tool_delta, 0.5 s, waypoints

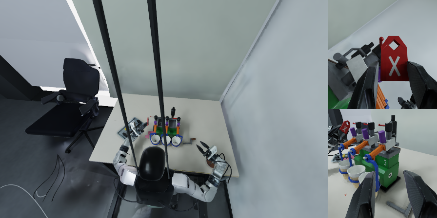R 262 808 350, -63 0 78, 78 1 63, 32. L -112 793 510, 71 -52 47, -6 -71 -70, 33. Camera 1026, 2 77 63, 100 -2 0

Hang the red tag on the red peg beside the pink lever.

R500500500500500500501 L512484511500500501467
